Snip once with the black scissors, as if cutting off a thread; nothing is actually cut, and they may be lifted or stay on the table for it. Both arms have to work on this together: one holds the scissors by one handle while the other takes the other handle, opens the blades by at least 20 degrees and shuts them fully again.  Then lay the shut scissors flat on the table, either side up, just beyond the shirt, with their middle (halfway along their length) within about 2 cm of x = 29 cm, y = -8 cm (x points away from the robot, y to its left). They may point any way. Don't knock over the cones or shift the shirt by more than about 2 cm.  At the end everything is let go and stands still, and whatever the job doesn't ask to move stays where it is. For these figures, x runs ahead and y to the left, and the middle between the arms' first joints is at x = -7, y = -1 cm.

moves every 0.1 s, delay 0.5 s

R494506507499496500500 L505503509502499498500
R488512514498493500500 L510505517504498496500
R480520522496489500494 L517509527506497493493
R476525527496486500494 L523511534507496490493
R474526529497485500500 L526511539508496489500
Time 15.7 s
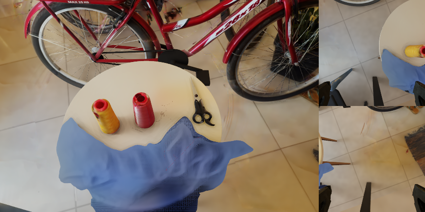C558 R590569301502589545600501492090 L415570318507591542599497490090

R473526527498485500500 L530510540509496487494
R471525526498485500500 L533508539510495486494
R469525525498485500500 L534507538510495484500
R477518519499488500500 L527503530509496487500
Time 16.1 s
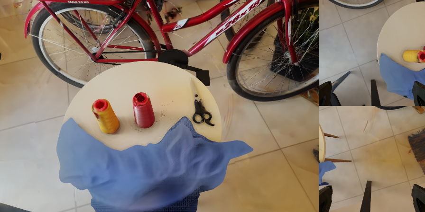C558 R585573305498591541600502499086 L418572322509589544599494491086

R476520516499488500491 L528503528508497486494
R473522515499488500491 L532504527508497486494
R466527516497485501495 L539507529508498484500
R473522514498488501500 L532505524506498486500
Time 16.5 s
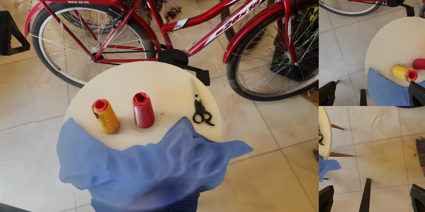C558 R577582312492593536599503514085 L426577332516585550599485494079

R473522512498489501495 L532503522506498485494
R470523510498488501495 L535502521506498484494
R464528510497486501500 L543505520506499482500
R472524508497488501500 L535504517505499485500
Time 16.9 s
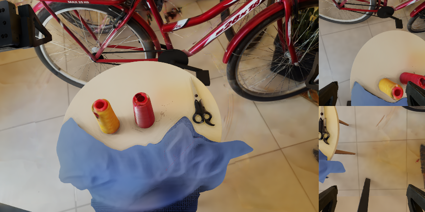C558 R569589317489594532597503526076 L435580339523580555597475496073

R472525506498489501494 L535503515505499485494
R470525505498488501494 L537500514505499483494
R463530504497486501500 L544503512505501482500
R471525504497489501500 L535502510504501485500
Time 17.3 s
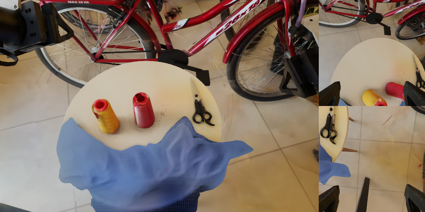C558 R560596320486595527593503537072 L444584344532574559593463496068

R472526502497490501493 L535501507503501484494
R471527502498490501493 L536499506503501483494
R465532500497487501500 L543501503503502481500
R472528499497489501500 L535501503502502484500
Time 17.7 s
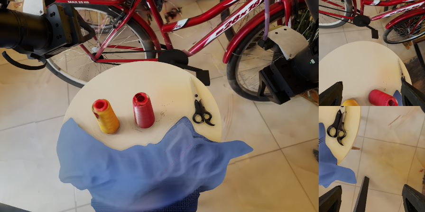C558 R552604322484596523588504547067 L455587347541568561587452496063

R474528500497490501491 L533500501501502484495
R476526501498492502491 L531496500502502485495
R474527500498491502495 L531497497502502485500
R476526498497492501500 L529499496501503487500
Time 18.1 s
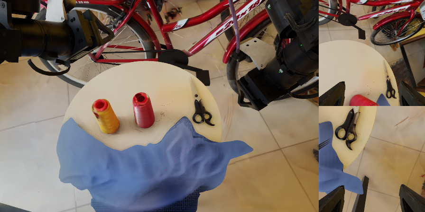C558 R543612323483597518583504555060 L465590348550562561580441495058

R481520498498493501500 L522497499501502489500
R485517500498495502492 L518496500501502491500
R488515501498496502492 L515496499501502492500
R489514501498496502495 L514498498501502493500
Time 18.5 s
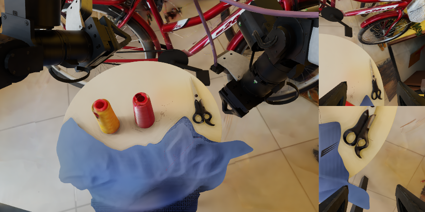C558 R536620323482597514578505562052 L474592347558555560572431494053

R489513500498496501500 L513499498501502494500
R489511500499496502500 L512499498501502495500
R489509501499497502500 L511499498500502495500
R490510501499497502500 L511499497500502495500
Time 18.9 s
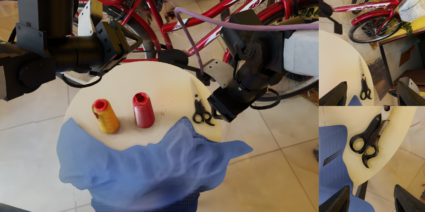C558 R531626324482598512575506566046 L480593346563550559566425494053

R491509500498497501500 L510500497500502495500
R492507499498497501500 L508500498501502496500
R492504499499497502500 L506500499501502497500
R493501500499497502500 L505499500501502498500
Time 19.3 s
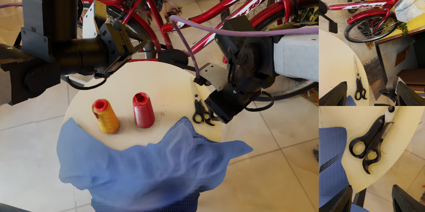C558 R530629324482598511574506567044 L482593346565548559563422494053

R493501499499498502500 L505499499
R494501499499498502500 L505499499
R494501499499498502500 L504499499
R494501499 L503499499
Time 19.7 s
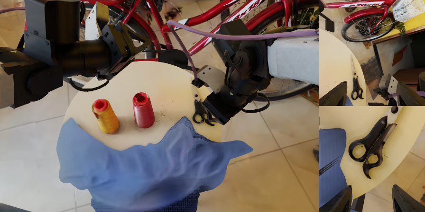C558 R529632325482598511574506567044 L484593345567546559560421494053

R495500500
R497499501
R499498501
hold
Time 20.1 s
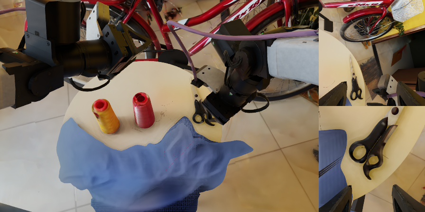C558 R529632325481598511574507567044 L484593345567545558560420493053

hold
hold
R502506495
R504512491
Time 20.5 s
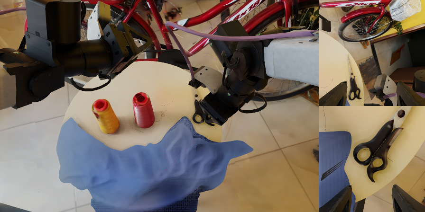C558 R527632324480597510572508569044 L485592345568544558559420492053

R504513490
R504515491
R501512496
R500513497
R501512496
R501512497
R500514497
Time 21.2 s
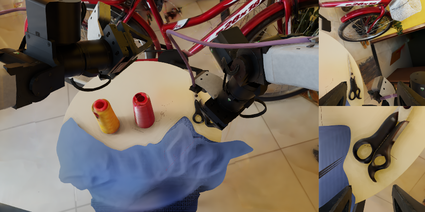C558 R528635323480598508572509569044 L485592345568544558559420492053

R500516496
R501514495
R501513496
R500513497
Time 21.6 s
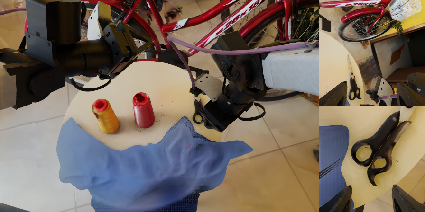C558 R528637323479597511572508569044 L485592345568544558559420492053

R500512496
R500509496
R501505496
R501505496
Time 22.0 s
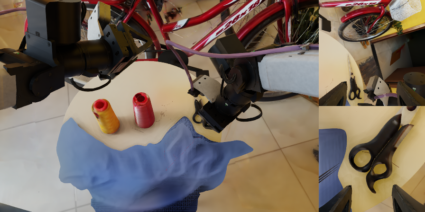C558 R527639324479597511572508569044 L485592345568544558559420492053

R502505496
R502505496
R502505496
R502504496
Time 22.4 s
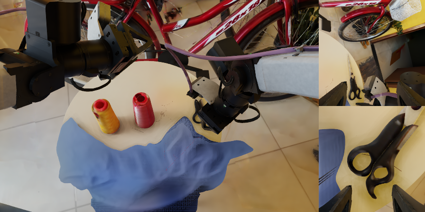C558 R527641324479597510572508569044 L485592345568544558559420492053

R501503497
R501502498
hold
hold
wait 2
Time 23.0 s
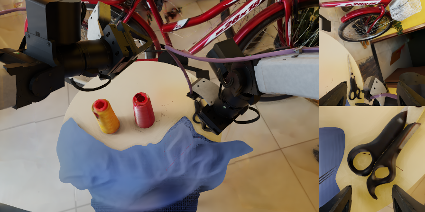C558 R527642323479597510572508569044 L485592345568544558559420492053

R502503501500499499474
R502505501500499499474
R502504501500499499468
R502504500500499500481
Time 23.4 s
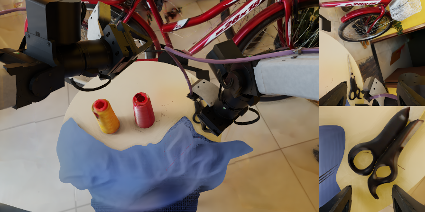C558 R527642323480597510572508569044 L485592345568544558559420492053

R502503499499499500490
R502503499499500500490
R502503498499500500490
R502493499500498501490
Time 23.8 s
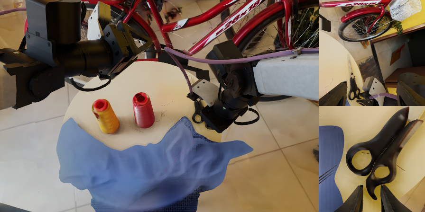C558 R527643323480597510572508569011 L485592345568544558559420492053

R502482500500497501490
R501468502501492504490
R500453504503488507490
R500444509505486510490
R498434515508485512490 L505501497499501498500
R496432516509483513490 L511502494499502495500
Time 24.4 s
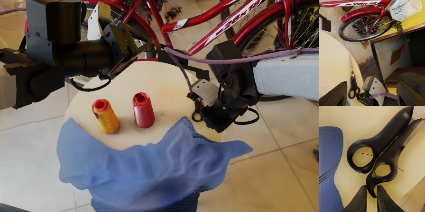C558 R527643323480597510572508569011 L485593345568544558559420492053

R496434513508482513490 L514503491499502493500
R496435510507481513490 L522502487498503489500
R497435509506481513490 L529498483498505485500
R497436508506481513490 L533494482498505483500
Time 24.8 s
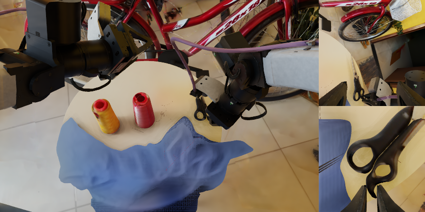C558 R528636323476597507566511574011 L485593345568545558559420492053

R497444504506483511490 L534492481498506481500
R498457500504486509490 L532490484498506481500
R498468496501488508490 L529488486499505483500
R498472497501490507490 L526487488499504485500
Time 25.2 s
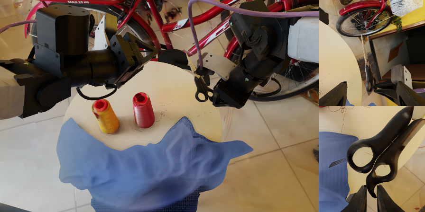C558 R529622329465593508554513583011 L489597341571544554555417495053

R497477499501493506490 L519485492501503487500
R497482498501495505490 L516487496501503489500
R497485498501496504490 L514490499501502491500
R497486499501497504490 L514491500501502493500
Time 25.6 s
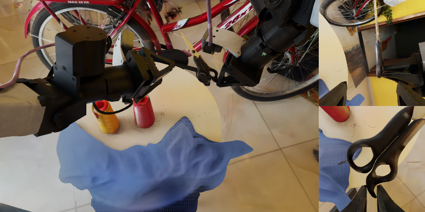C558 R529608332456589507540512591011 L500600333580537547543410498053

R497486500502498504490 L514491499502502494500
R497486501502498504490 L513489501502502494500
R498486501502498504490 L513487502503502494500
R498487502502499503490 L513487503503501494500
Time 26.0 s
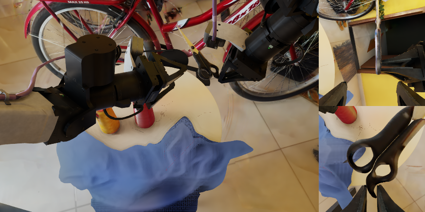C558 R529606332454588505536513592011 L505599331584531545536407498053

R499490501 L512484504503501494500
R499495499 L509482505504501494500
R500497499 L506481506504500495500
R500497499 L505482506504500495500
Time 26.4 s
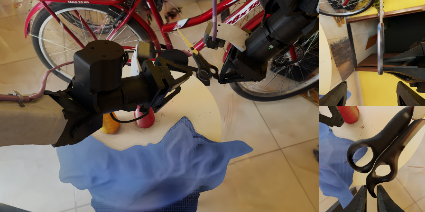C558 R528605332453588504534514593011 L508602329585530543534406500053

R500497500 L505483505504500495500
R500497500 L505483505504500495500
R500497500 L504486505504500496500
R500497500 L502491503503500498500
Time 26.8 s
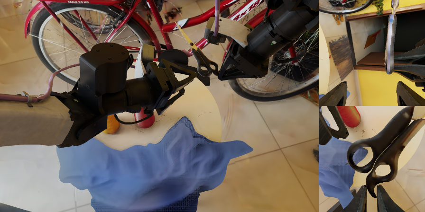C558 R528603332451587504533514593011 L510602329586530542532405501053

R500497500 L501497501
R500497500
R500498500
hold
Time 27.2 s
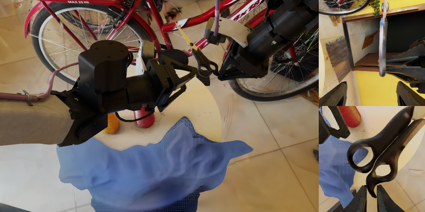C558 R528603332451587504533514593011 L510600330586527543530405499053

hold
hold
hold
hold
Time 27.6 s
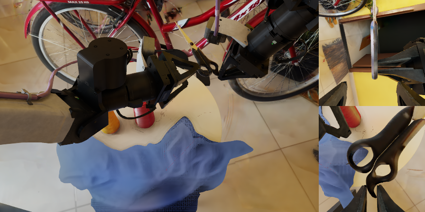C558 R528603332451587505533514593011 L511598330587524543528404497053

L505500504499503500495
L509498508499504501495
L512497510498505501500
L508499505498505501500
L505505502497504502500
L503510501497502503500
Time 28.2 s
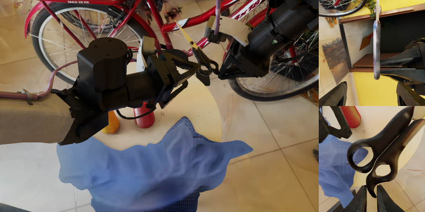C558 R528602332450587505533513593011 L511598331587524543528404497052

L504510503497502503500
L506507504498501502500
L507506503
L506506502
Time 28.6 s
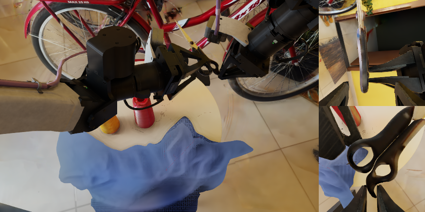C558 R528602332450587505533513593011 L515595333589523540527404495049

L503505501
L502504500
L501502499
L500503500
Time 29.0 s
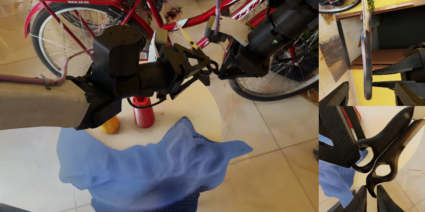C558 R528602332450587505533513593011 L517597335589524539528404496049

L500503500
L500503500
L500503499
L500503499
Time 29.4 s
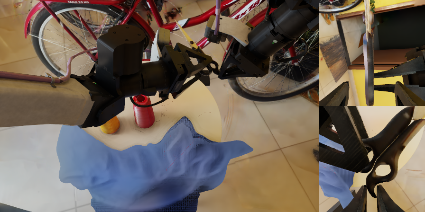C558 R528602332450587505533513593011 L518598335589524539528404496049

L500503499
hold
hold
hold
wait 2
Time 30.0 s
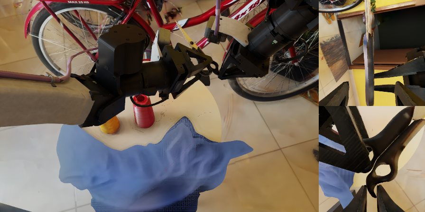C558 R528602332450587505533513593011 L518598335589525538529404497049

L500499500500500500460
L500499500500501500460
L500500500500500500472
L500499500500500500492
L500499500500500500493
